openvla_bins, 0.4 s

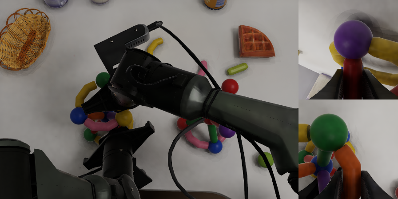R -51 -8 694, -15 10 98, 89 -42 18, 17. L -67 63 784, -6 -46 89, -84 50 21, 17. Camera 805, -1 -36 -93

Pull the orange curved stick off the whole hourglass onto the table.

137 115 106 128 128 128 10 128 128 128 128 128 128 11
